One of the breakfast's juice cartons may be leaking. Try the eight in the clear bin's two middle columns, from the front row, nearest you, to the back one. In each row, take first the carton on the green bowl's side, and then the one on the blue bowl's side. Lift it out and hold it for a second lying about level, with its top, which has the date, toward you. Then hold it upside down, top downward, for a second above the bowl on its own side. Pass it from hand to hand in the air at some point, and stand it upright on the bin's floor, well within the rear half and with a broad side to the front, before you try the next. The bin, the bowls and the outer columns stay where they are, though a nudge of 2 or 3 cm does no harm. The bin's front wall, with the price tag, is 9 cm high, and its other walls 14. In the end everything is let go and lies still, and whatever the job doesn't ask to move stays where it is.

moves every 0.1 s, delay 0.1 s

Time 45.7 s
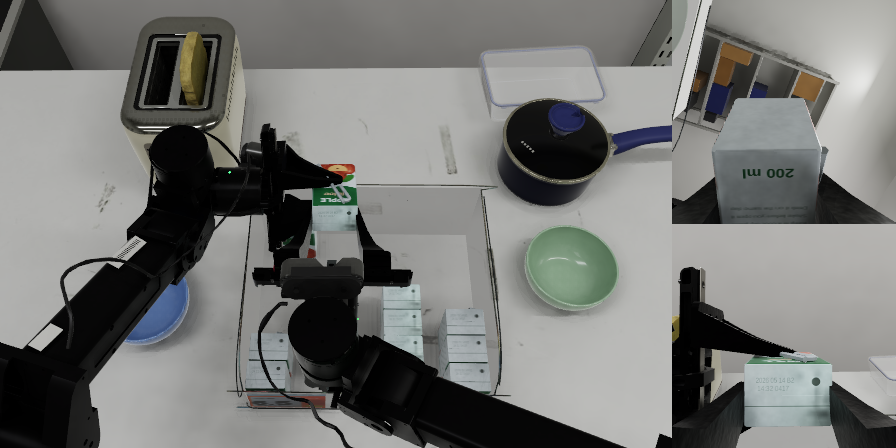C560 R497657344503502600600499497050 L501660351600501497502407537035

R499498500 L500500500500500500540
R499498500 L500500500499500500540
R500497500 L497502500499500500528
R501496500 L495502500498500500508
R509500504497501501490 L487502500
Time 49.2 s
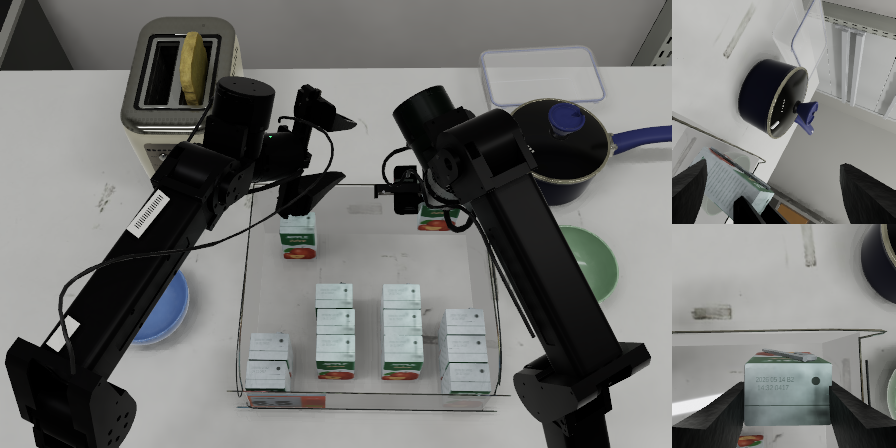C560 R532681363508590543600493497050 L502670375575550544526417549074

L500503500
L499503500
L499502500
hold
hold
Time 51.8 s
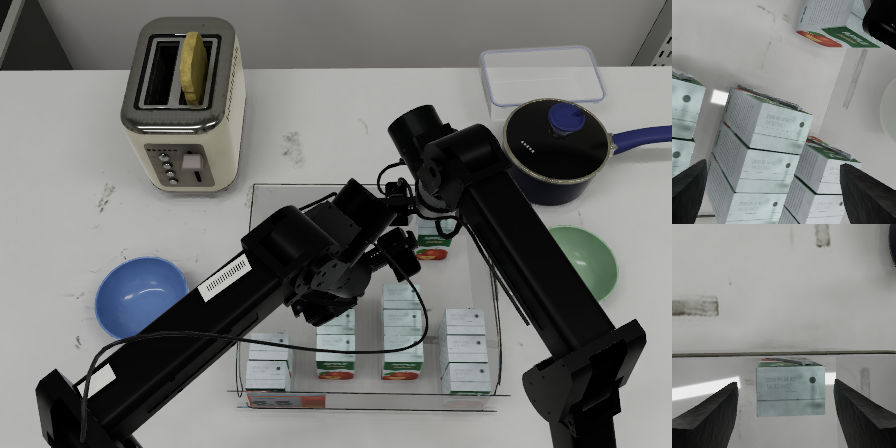C560 R533697366508593536600492498062 L512691333539590521585456529074

R510477475495498512505 L506510481502507514500
R512477475496498515500 L506509483502507513500
R508481478497497518500 L504508486502507513500
R504485482497496520500 L503507488503507513500
R501488485497495521500 L500506490503507513500
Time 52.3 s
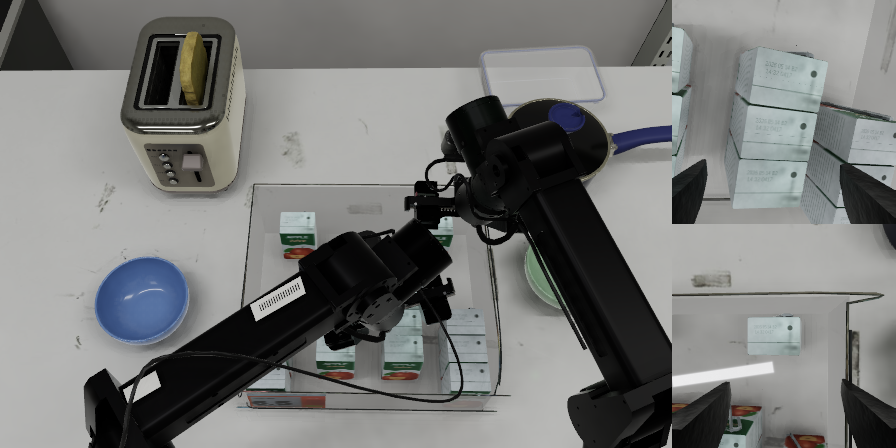C560 R539686357489594532599512500069 L517695324523595520595474516074

R500489487498495522500 L500505492503506513500
R498490489498495523500 L499504494503506512500
R497491490499495523500 L498503495503506512500
R496492491499495522500 L498502495503505511500
R496492493499495522500 L499503495502505510500
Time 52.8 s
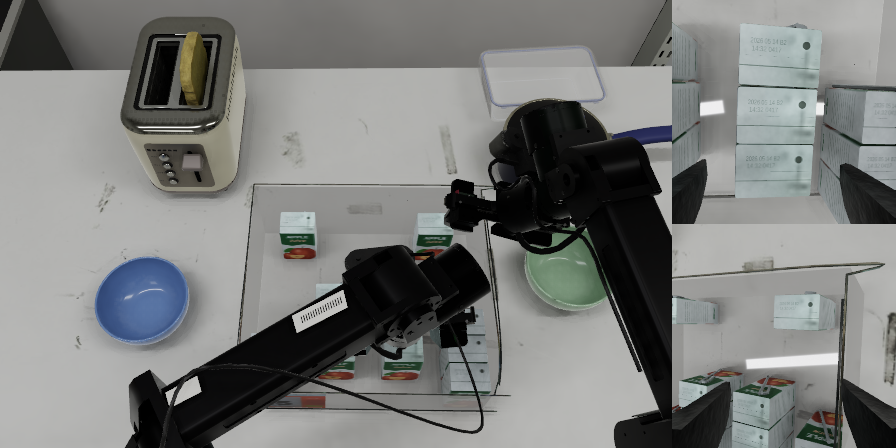C560 R541681352458586528590543503069 L519697321509597522599490504074

R496492494500496521500 L499503495502504509500
R497491493500496520500 L499503495502503508500
R497490493501496517500 L498502497501501505500
R497491492501496515500 L497501499500500503500
R497493494501497510500 L496500500
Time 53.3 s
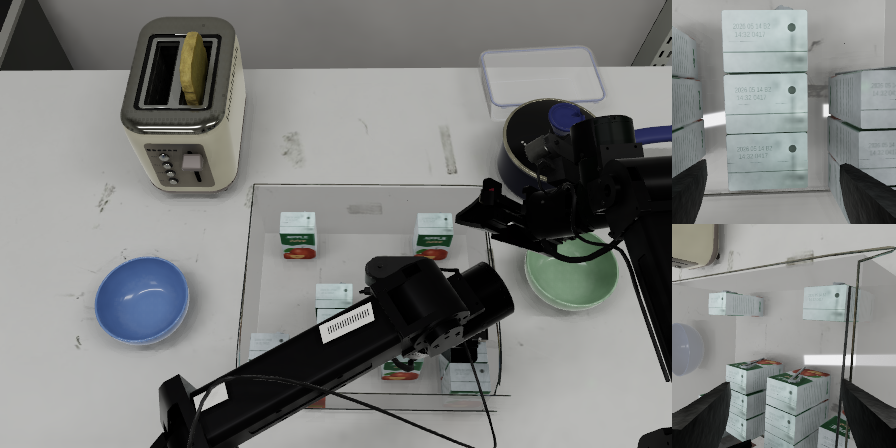C560 R542679349436572526575566505069 L520698318501597524600499498074

R497495497501498506500 L497500500
R497497498501498503500 L497500501
R497497498500498503500 L497500501
R497497497500498503500 L498500501
R497497497500498503500
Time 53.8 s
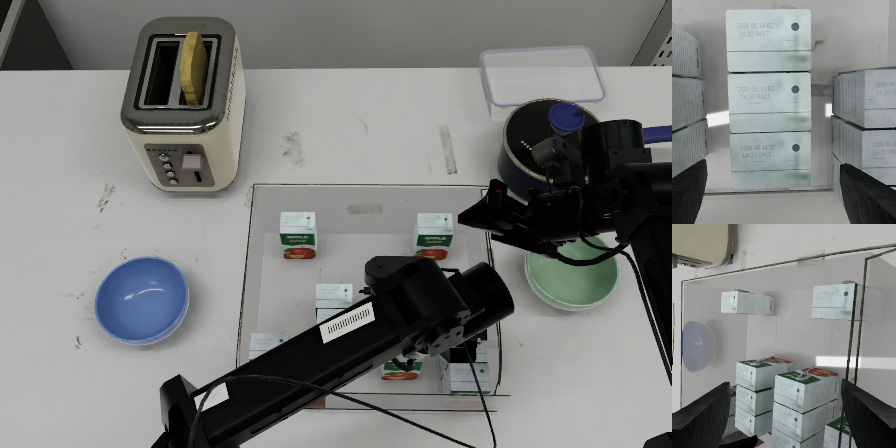C560 R542678349432569526572569506069 L520698318500597524600500498074

R498498498
R499499498
hold
hold
hold
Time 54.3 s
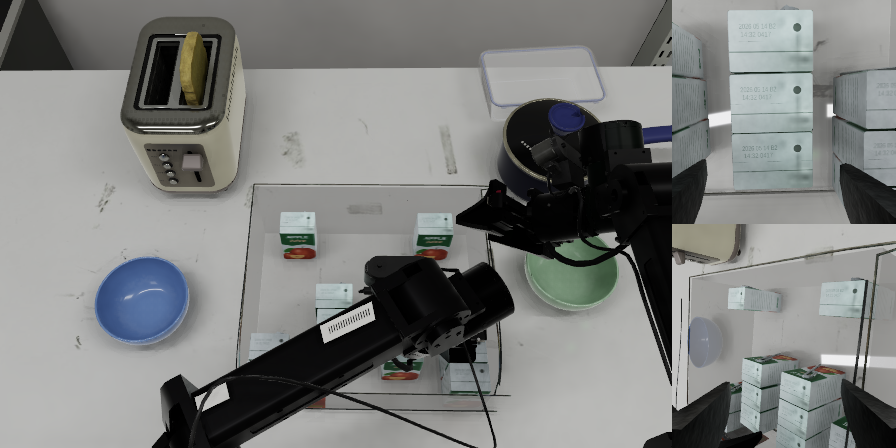C560 R541677348430567525570571507069 L520698318500597524600501498074

hold
L500509500
L500517501
L502520501
L503518502
L503514502502500498490
L503511502502500498490
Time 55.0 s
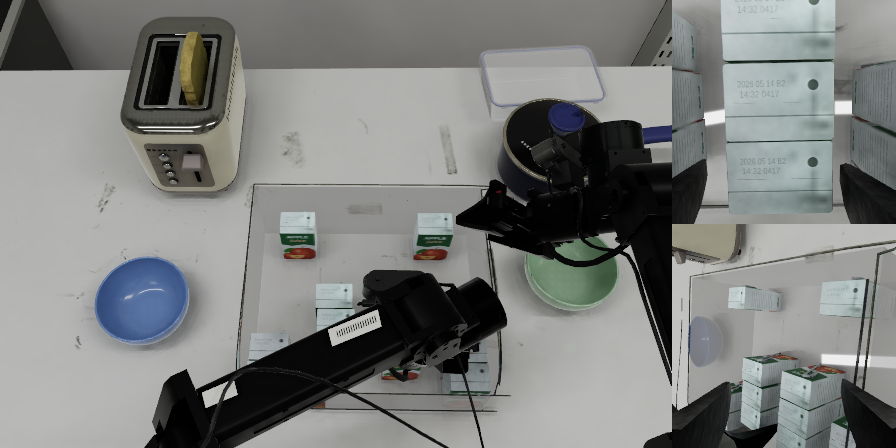C560 R541677348430567525570571507069 L518708318497597523600503499072

L502504501501500498470
L502499501501500498474
L501497500501500498487
L501497500500500499490
L500497500500500499490
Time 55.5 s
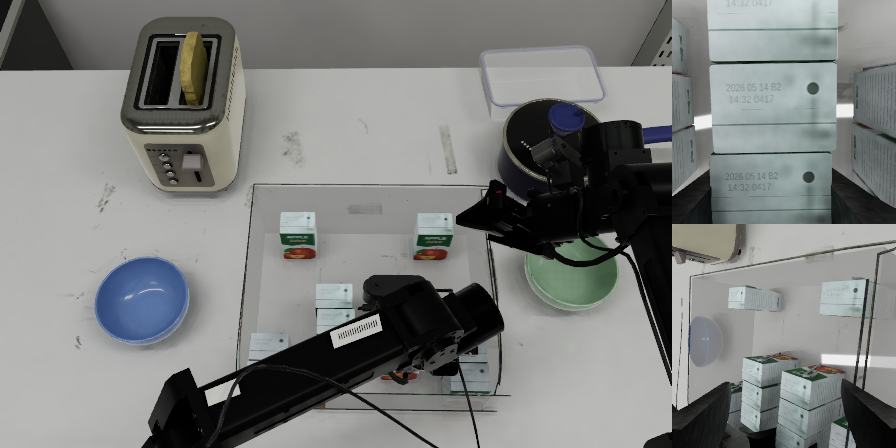C560 R541677348430567525570571507069 L519710318498597524600502499050

L501497500500500499490
R498499500500501502500 L501490499502500499490
R496498500500501504500 L501482497504500499490
R495495502500502506500 L498474492508501497490
R494494502500502507500 L496470486511502496490
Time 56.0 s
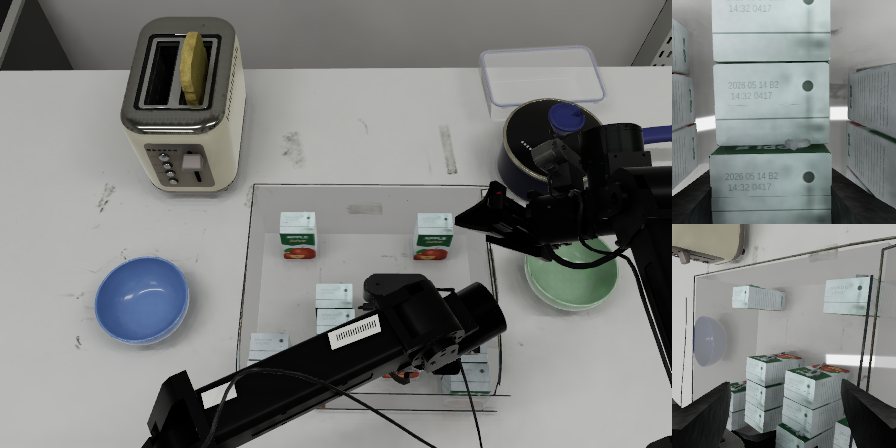C560 R540677348428565525568573507069 L519707317499596526600501499050

R492493502500502509500 L495467486514503495490
R492492503500502510500 L495467488516504495490
R491491503500502510500 L494465497519504494490
R491491503500502510500 L494464505521504493490
R491490502500501511500 L494464517523503494490
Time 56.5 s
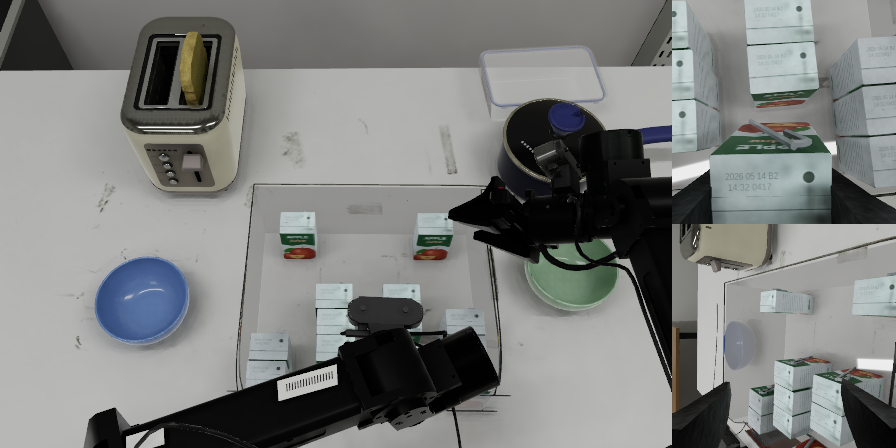C560 R536674348420555526558582505069 L516693311508588546600495491050

R491489503499501511500 L495464525524503494490
R490489503499501511500 L496466530524503495490
R491489503499501511500 L497467533525502495490
R490488502499500511500 L497468536526501496490
R490488502499499511500 L498468536526500496490
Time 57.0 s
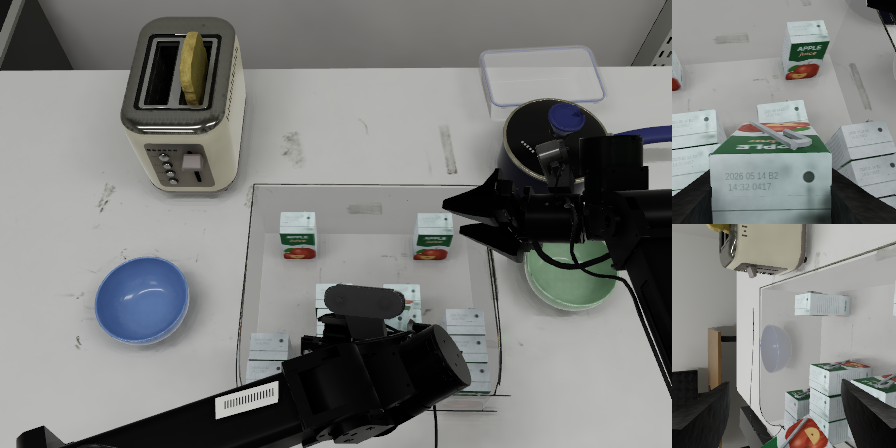C560 R533670349413541526543590502069 L513680321517567572598493483050

R490488502499499511500 L499468534525499495490
R490489502499498511500 L499468532525499495490
R490488501499498510500 L500471527525498496490
R491488501499498510500 L500472524525497496490
R491489502499497509500 L499474519524496497490
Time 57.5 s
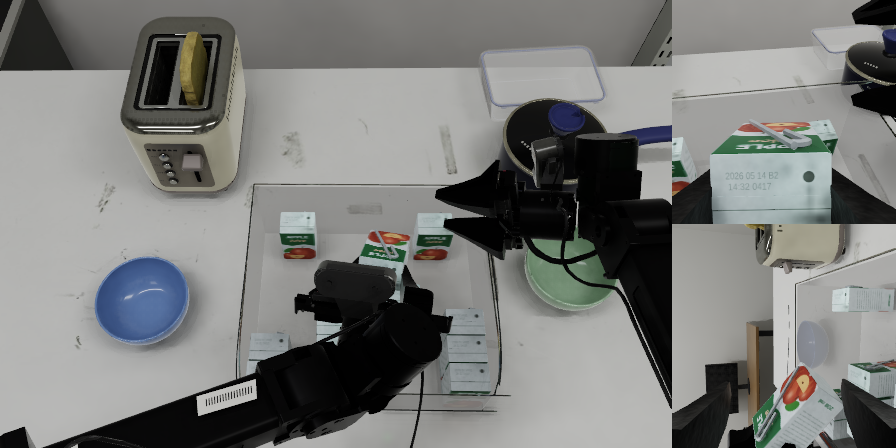C560 R529666349406526523527596501069 L512671335519537591598496481050

R491489502499497509500 L499474516523496497490
R491492502498496509500 L498476513522495496490
R491492503498495509500 L499479511520495497490
R492493503498495508500 L500483508519495498490
R492495502499494508500 L500483506518495497490
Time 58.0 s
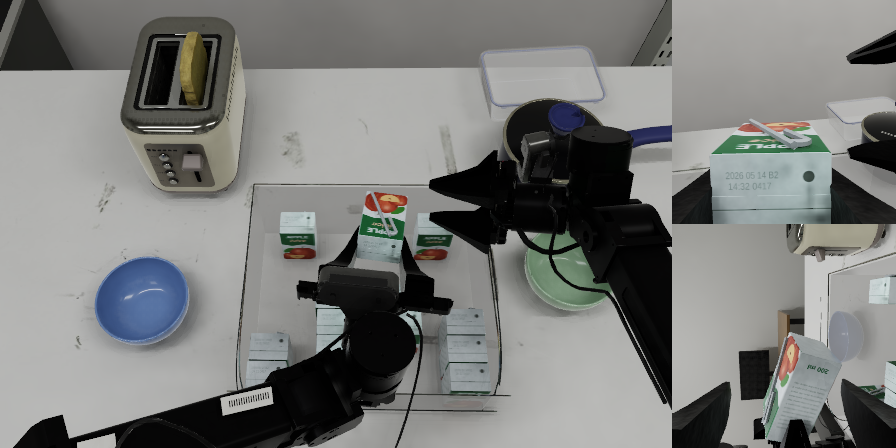C560 R525662349402513517514599500069 L511665341513507599599501487050

R493496502499494508500 L499484505518495497490
R493495502499493507500 L499484505518496497490
R493494502499492506500 L499485505517497498490
R493494502499491506500 L499485504516497498490
R496495502500495504500 L501487502511500499490
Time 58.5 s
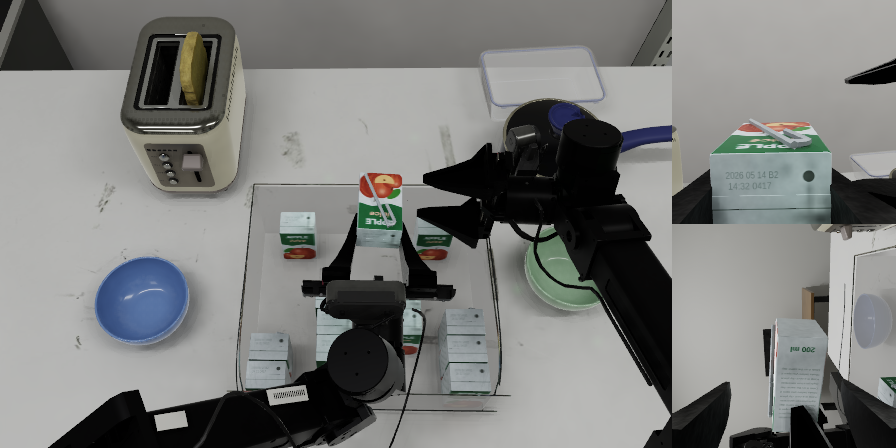C560 R522660350400503506502600498069 L510662345503483598600502497050

R498497501 L502489500506502499490
R499499501 L504490499504503499490
L505491499503503499490
L504491499503503499490
L504493499503503499490
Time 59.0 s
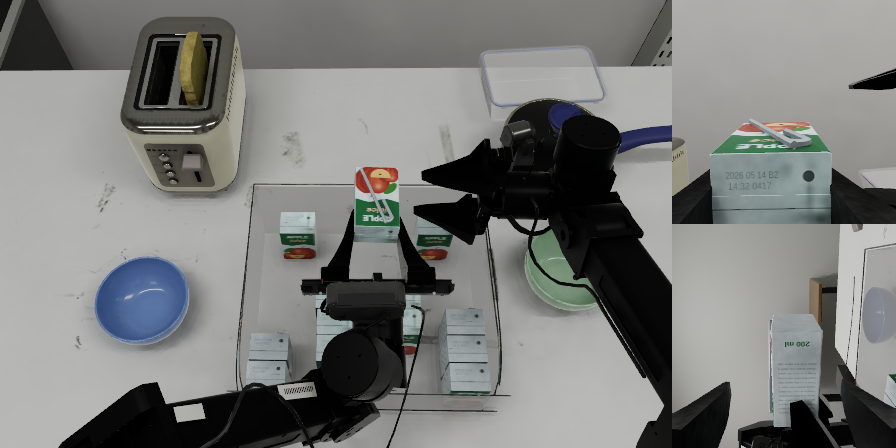C560 R521659350400500503500600498069 L510661345501478598600502499050

L504494499503503499490
L502496499
L501498499
hold
hold
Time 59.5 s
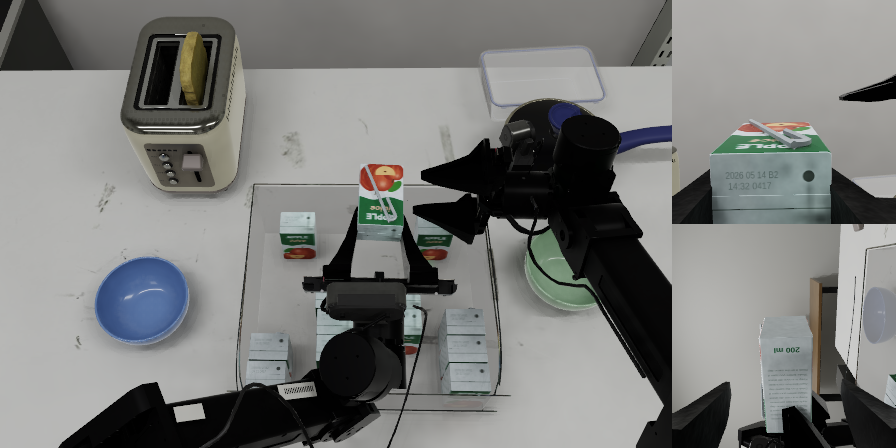C560 R521659350400500503500600498069 L511659345503476597600501497050

hold
R489499498
R479497496
R472497497
R473497500
R479499503500502500488
R485500504500502500488
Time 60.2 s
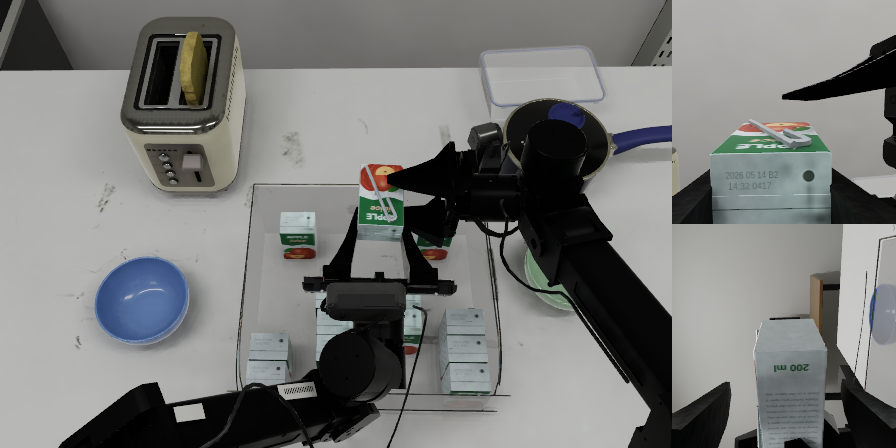C560 R510659349400500502500600498067 L511659345504475597600501497050

R493499503500502500461
R498498502500501500466
R500499502501501500480
R501499501501501500489
R501499501500501500490
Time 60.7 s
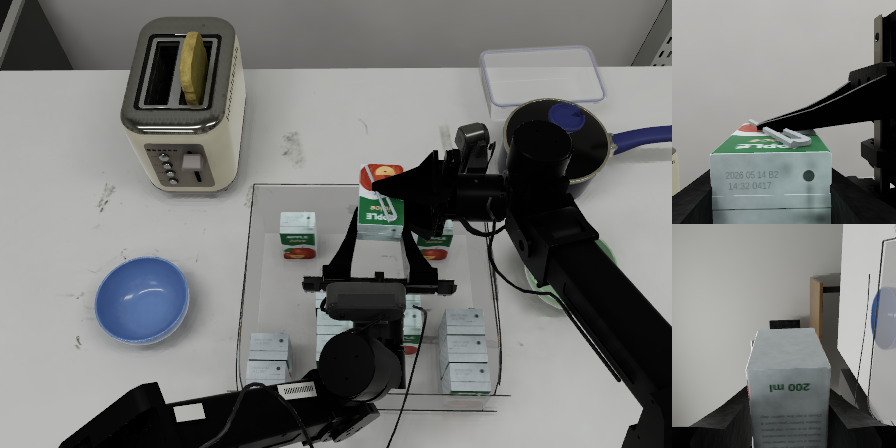C560 R507659349400500503500600498035 L511659345504475597600501497050

R501499501500501500490
L500500500499500500533
L500500500499500500533
L500503500499499501522
L500506500498499502505
R504498505506499500490 L500505496497499502500
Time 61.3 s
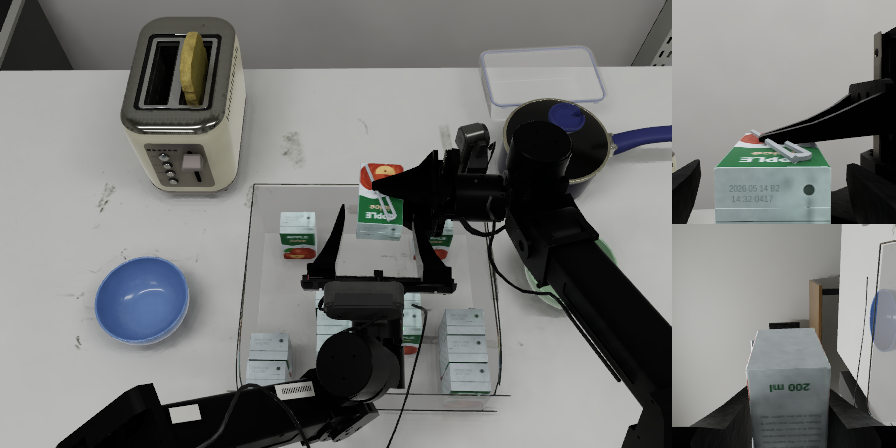C560 R507659350400501504500600497035 L510658345504474597600500496081

R508497510511499500490 L499503493495499502500
R513497518514504499490 L499499491495499500500
R516496524515508498490 L499499492495499500500
R523497523516510498490 L500500494495499500500
R530500519517510498490 L499499494496500500500
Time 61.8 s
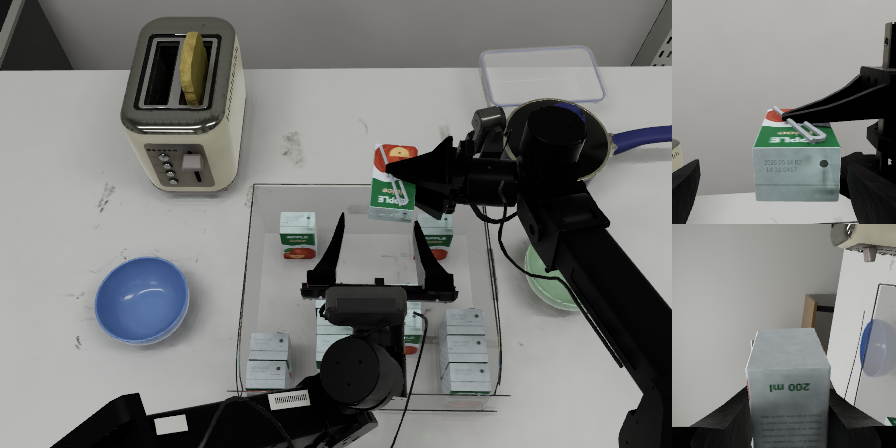C560 R513658357400501510502599514035 L510658342503481598600501497082

R534504510517508497490 L499498494496500500500
R535505502518507496490 L499499494496500500500
R535506496518506496490 L499500494496499500500
R534508494517505496490 L499499493497499500500
R534507493518506495490 L499498495
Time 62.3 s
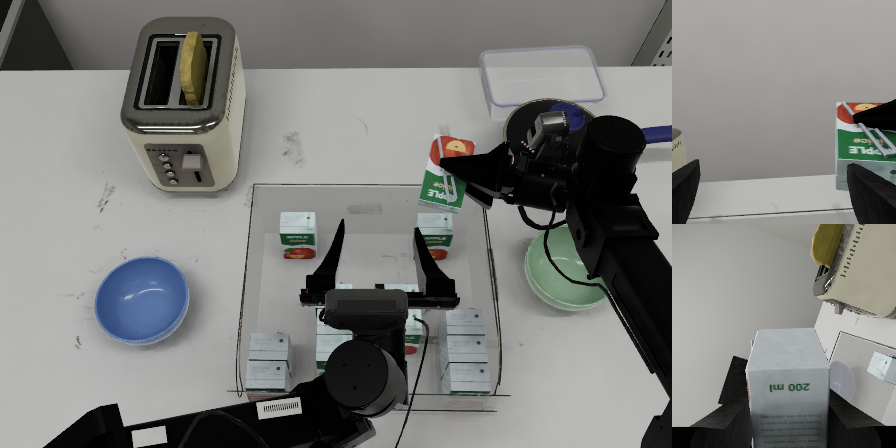C560 R530662361403502525511593535035 L510658339503486599600502497082

R534507492518506494490 L499498498
R533506492518507494490
R533508492518507494490
R534508493518507493490
R534507493518508492490
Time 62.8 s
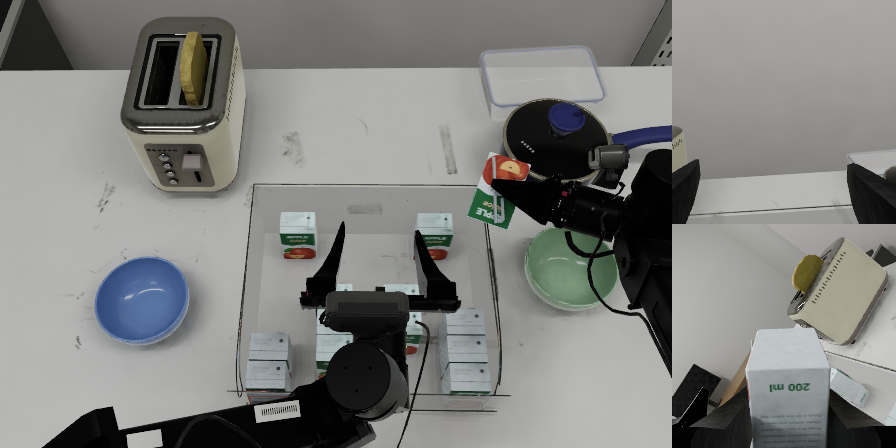C560 R547666359408502539525580554035 L510657338503487599600502497082

R533507493518508492490
R533508493518508491490
R531508494518508491490
R529507493517507490490
R524506494517507489490
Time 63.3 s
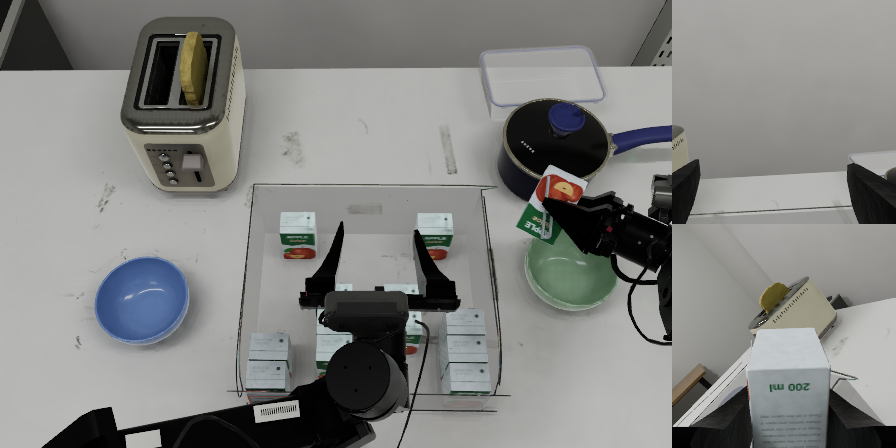C560 R565672356416502555544561566035 L510657338503487599600502497082

R520505494516507489490
R516504496516507489490
R515503498515507488490
R512501499515507488490
R510501499514507488490
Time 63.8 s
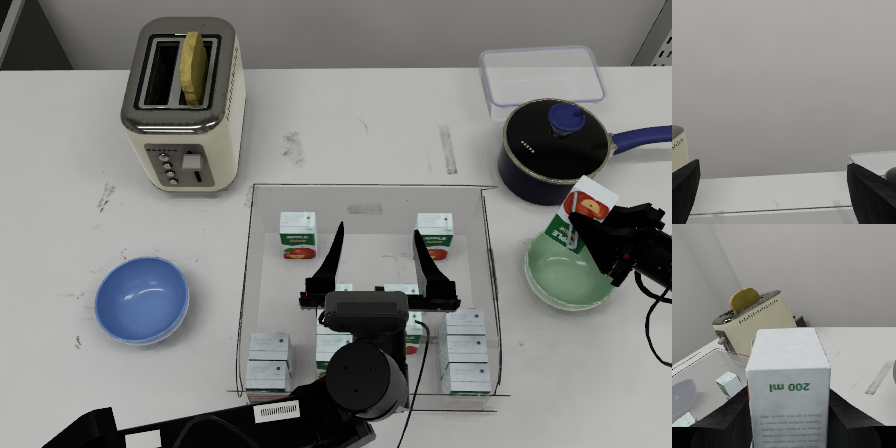C560 R574675355424502565561536570035 L510657338503487599600502497082

R508501499513507488490
R507500499513507489490
R507501499512506490490
R508500499511506490490
R507500499509505491490
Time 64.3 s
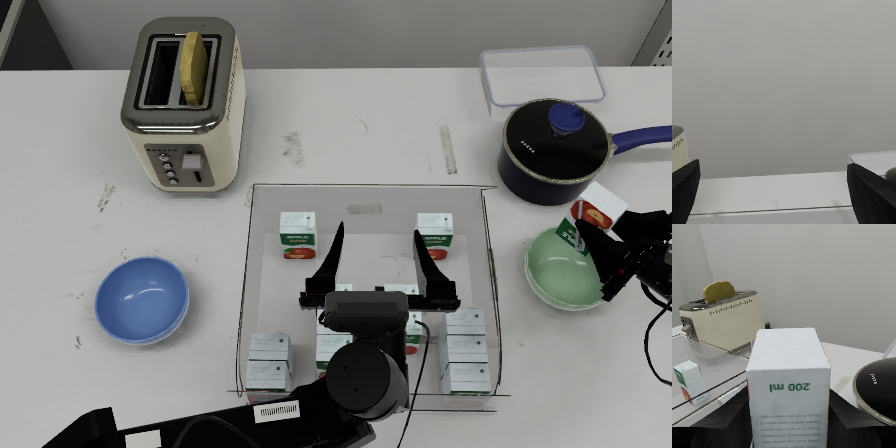C560 R577676354431501573572513568035 L510657338503487599600502497082

R507500499507504493490
R504500500504502496490
R502499500503501498490
hold
hold
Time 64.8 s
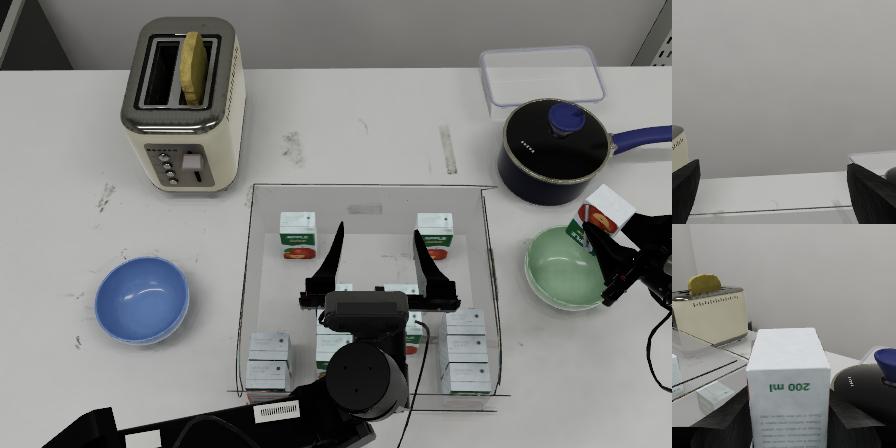C560 R580676354435501576576502565035 L510657338503487599600502497082

hold
hold
hold
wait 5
R492497500496498503490
R484493501493496506490
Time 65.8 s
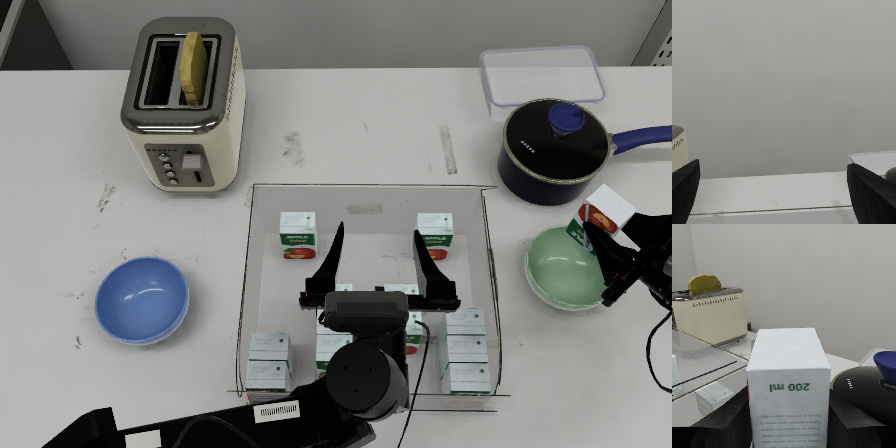C560 R580676354435500576576502565035 L510657338503487599600502497082

R473489501489494509490
R467487501486493511490
R464488501483493513490
R465488501482493514490
R465489501482493513490
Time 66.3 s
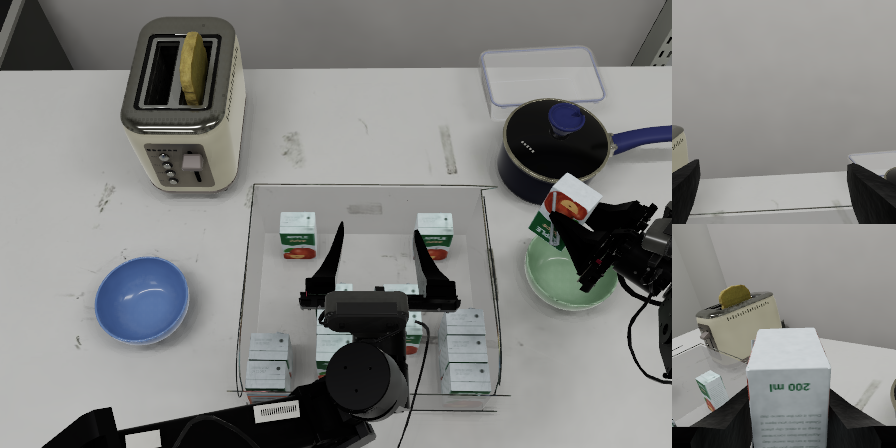C560 R566671354427504568567525570035 L510657338503487599600502497082

R465489501482493513490
R464491501481492512490
R464493501480492512490
R463495500480493511490
R463494500480493511490
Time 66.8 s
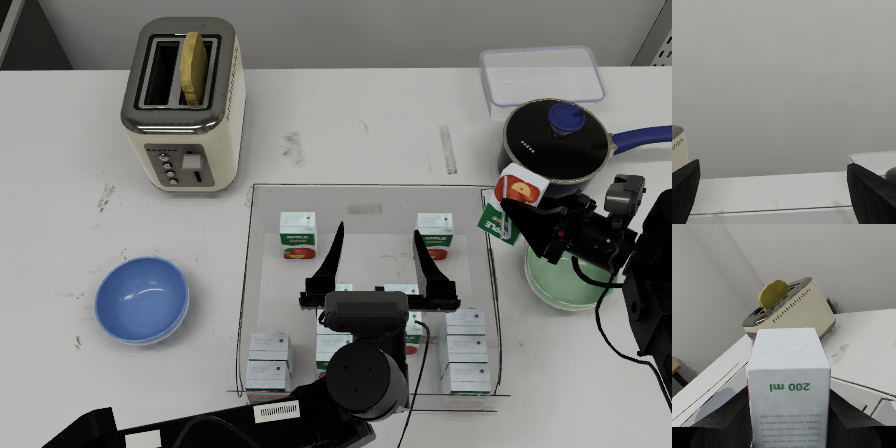C560 R548667354418507557550556566035 L510657338503487599600502497082

R464493501481493510490
R464494501481493510490
R463494500480493510490
R463494500480493510490
R465494500480493509490
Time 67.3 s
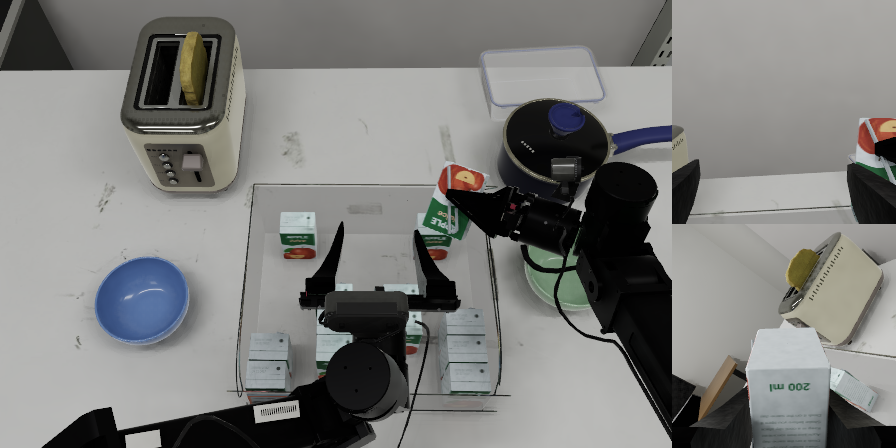C560 R530664354410509543532581549035 L510657338503487599600502497082

R467495500480493509490
R472496500480493508490
R475496500480492508490
R480495498480492508490
R482495496480491509490
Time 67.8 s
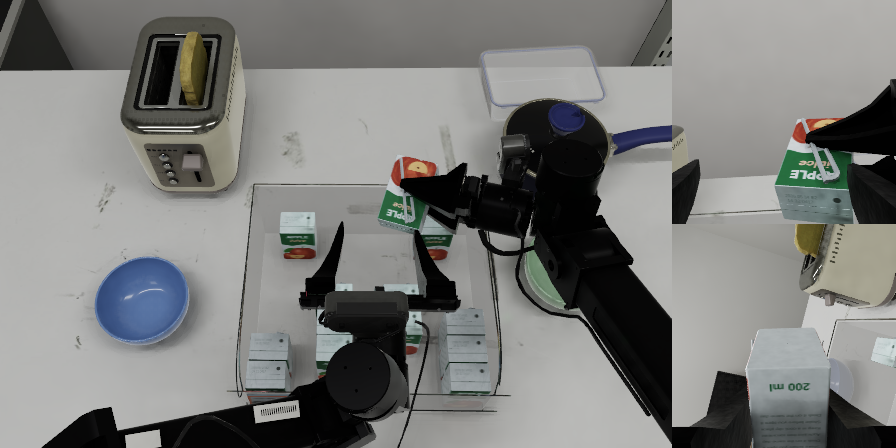C560 R516663355405509531517596523035 L510657338503487599600502497082

R486495494480491508490
R488494494480491508490
R491493493480491507490
R492493494480490507490
R493494494480490506490
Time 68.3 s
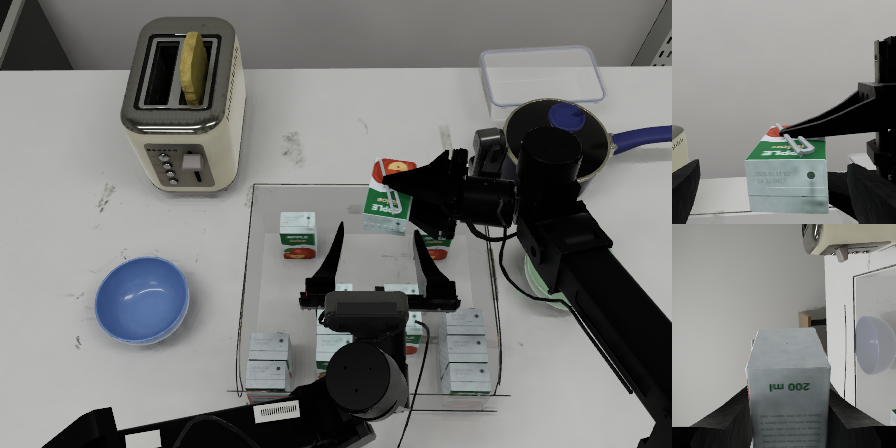C560 R511662353402506517504600491035 L510657338503487599600502497082

R492495494481490505490
R492495493483491505490
R493495494486492504490
R496496496492495502490
R498498497497497501490
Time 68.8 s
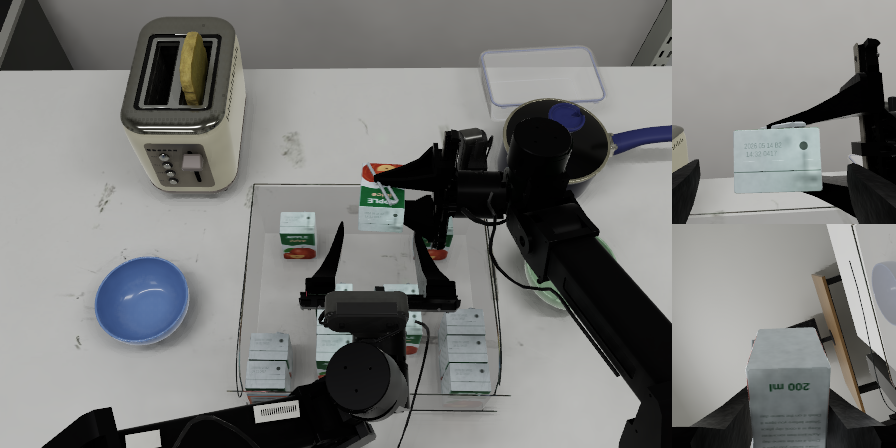C560 R508660351400501504500594466035 L510657338503487599600502497082

R498498498
R498499499
R498500499
R499499499
hold
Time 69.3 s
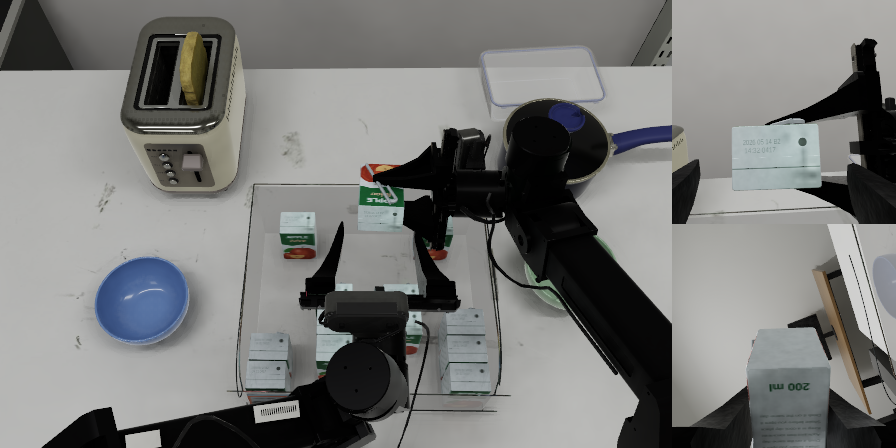C560 R508660351400501503500593464035 L510657338503487599600502497082

hold
hold
hold
L501499508
L503498516500501499500
L504499519500502499483
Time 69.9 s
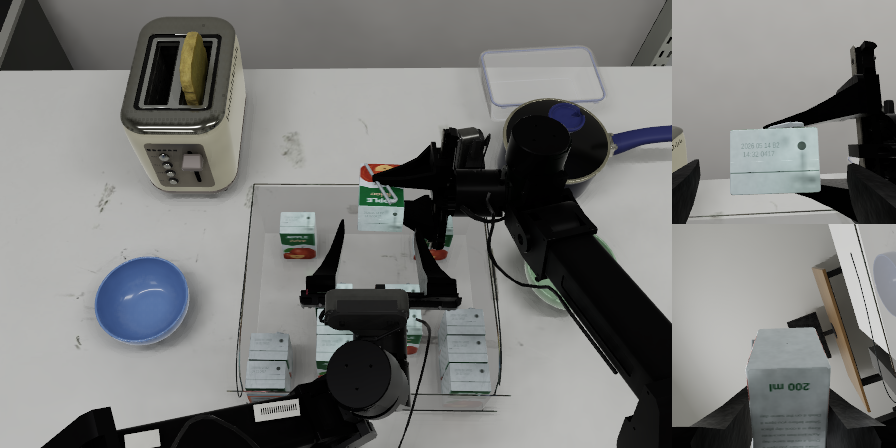C560 R508659351400500502500593464035 L510656340503487599600500497082

L504502516500502500483
L504502509500501501465
L503502504500501501473
L502502501500501501486
L503502501500501501490
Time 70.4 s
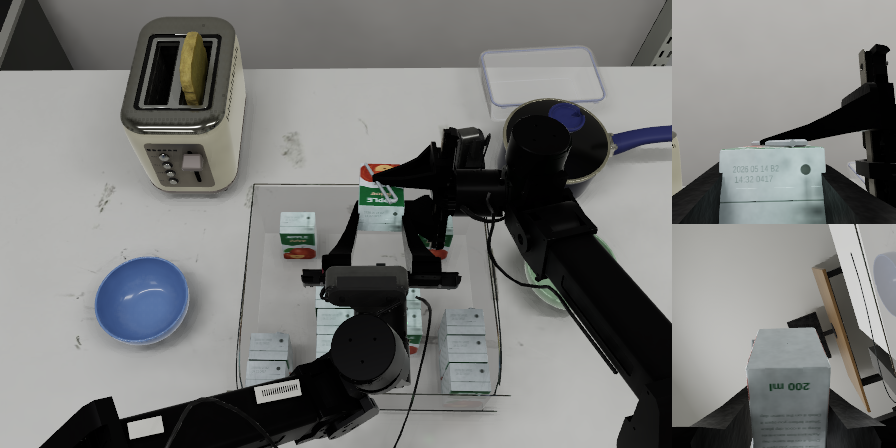C560 R508659351400500502500593464035 L511655345503487599600500497050

L502502501500501501490
L502502501500501501490
R500500499499500500539 L503502501
R500500499499500500539 L503502501
R502501500499501500527
R505502501499501500508 L498494499502500497490
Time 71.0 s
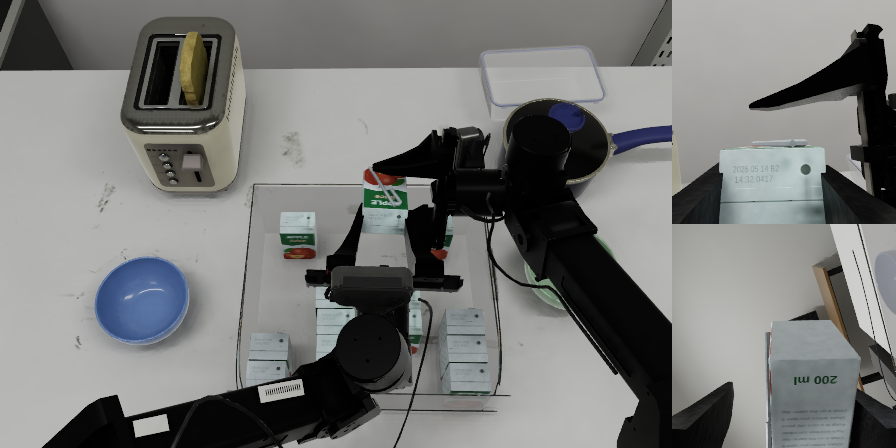C560 R508659351400500502500594465069 L512658345505488599600503496050

R514503501 L494498504498500497490
R521503500 L490502509493500499490
R529503500 L488510513488499500490
R533504499 L488514515485499500490
R532509506498505497500 L489521516482500501490
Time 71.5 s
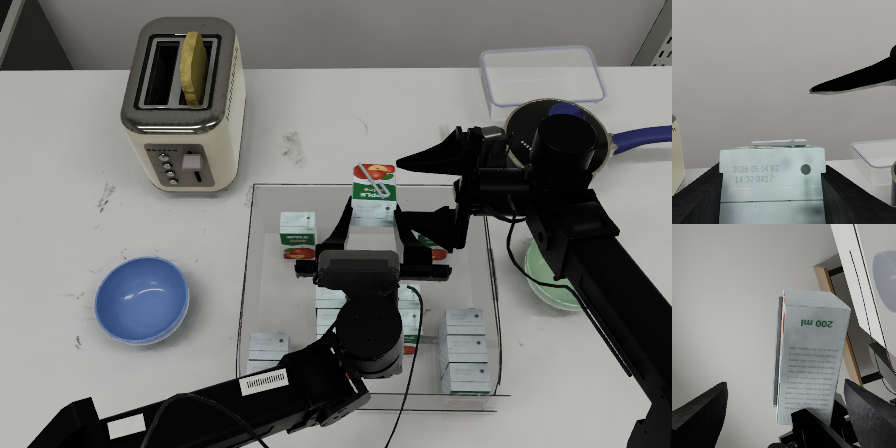C560 R516658351400500502499594465073 L508659349504498600600501496050

R529513514497511495500 L488525516481499501490
R521516523497513493500 L489527515480499501490
R513518528498514492500 L489527514479498501490
R507520527497513490500 L490526512479497501490
R505520525495513488500 L491524509479497501490
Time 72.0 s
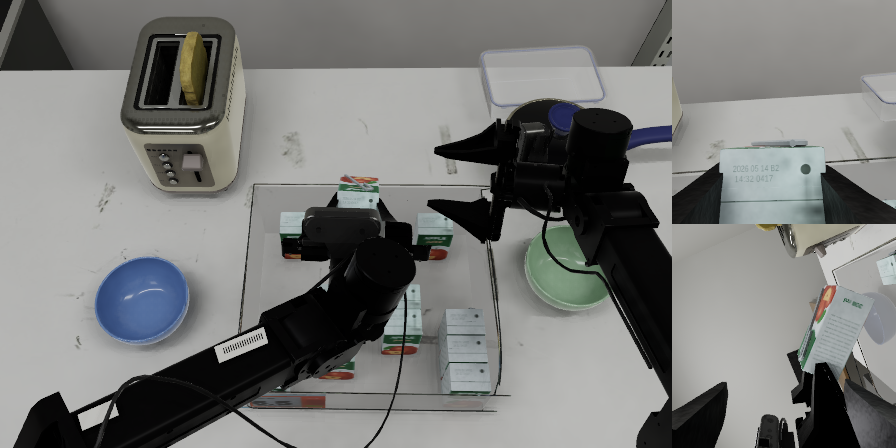C560 R526663359402508518501593463073 L504671357505530595600502494050

R504517520495513487500 L492519507479497501490
R502517517495513486500 L492516506479497501490
R502516514494512486500 L492512505480497502490
R503515513494512485500 L493510505482497502490
R503514510494511485500 L494508504483497502490
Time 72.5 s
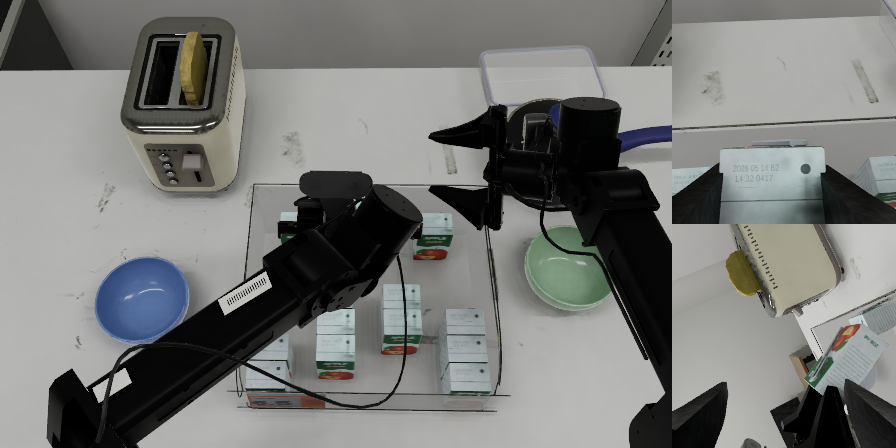C560 R527667367410528535511589457073 L503679360504561579600500495050

R503514508494511484500 L494507504484497502490
R504514507494510485500 L493506504486498503490
R505514507494509486500 L493506504487498503490
R505514508494508488500 L494506505489498503490
R504514507495506489500 L494506504491498503490
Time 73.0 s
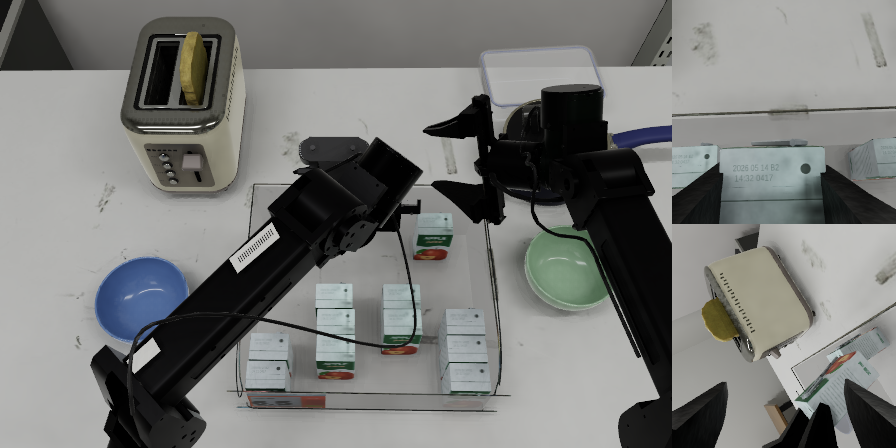C560 R527669371424548544523583449073 L502681363504579562600498496050

R504512504496504492500 L493505502495498504490
R503510501497502496500 L493503500498498504490
R503508501498501498500 L495500501501498503490
R503507501 L496500502502498502490
R503507500 L496500503502499502490
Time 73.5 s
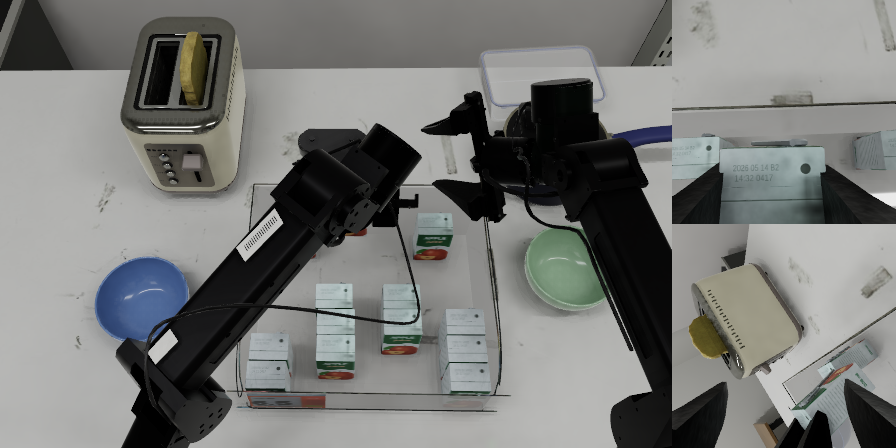C560 R528671372429554546526580446073 L502683363503583555600499497050

R503506500 L497496503503499502490
R503506501 L497495503503499501490
R502505501 L497497502
R501503500
hold
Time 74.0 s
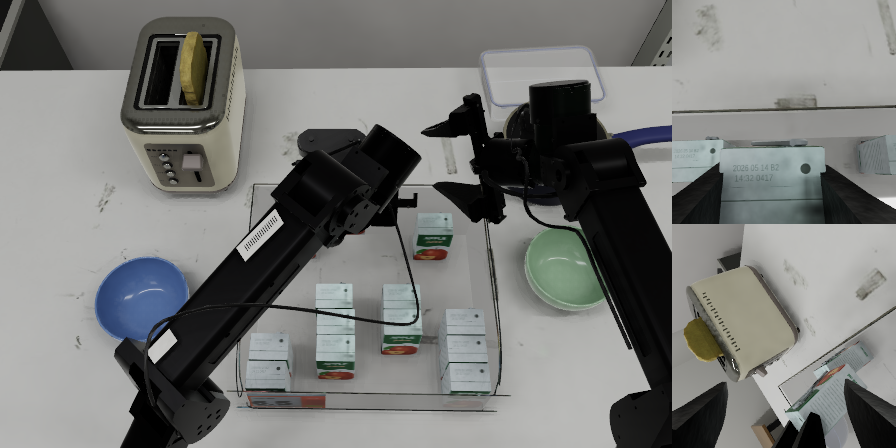C560 R528672372430555545527579445073 L501682364501583556600500498050

hold
hold
hold
R501502495500500498500 L499507501499499501490
R501504490500499497500 L498514501498499501490
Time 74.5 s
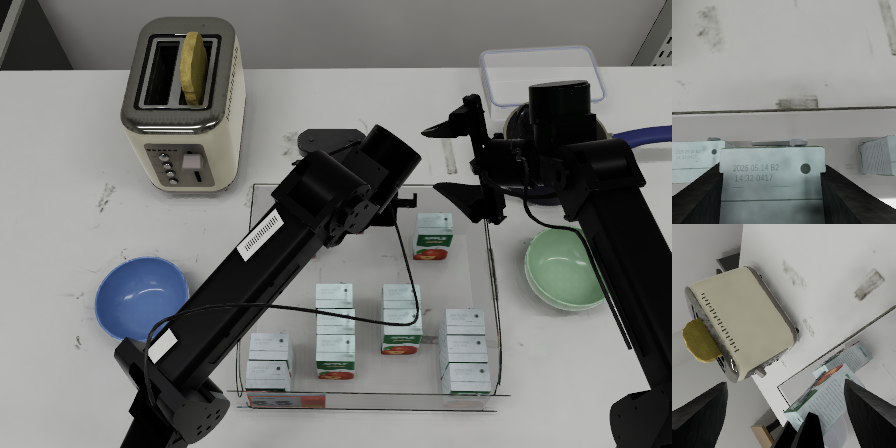C560 R528673372430556545527579445073 L501683364501582557600501498050

R502505485500498495500 L499526502496499501490
R501505481501496494500 L501531504495499499490
R500507477501495493500 L502534505494500498490
R500508475500495493500 L503535506493500498490
R500508473500495492500 L503531506494500498490
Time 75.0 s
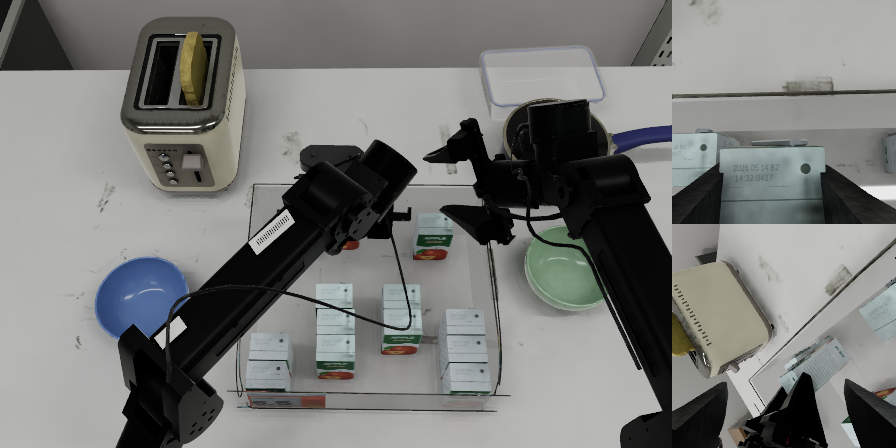C560 R529677364433562542537576446073 L500696365498586551600503499049

R499509472500495491500 L503531506495500499490
R497510471501494491500 L502525504495501499490
R495510470501493491500 L502519503496501499490
R493510471501493490500 L502513501497500499490
R491509471500493489500 L503512500
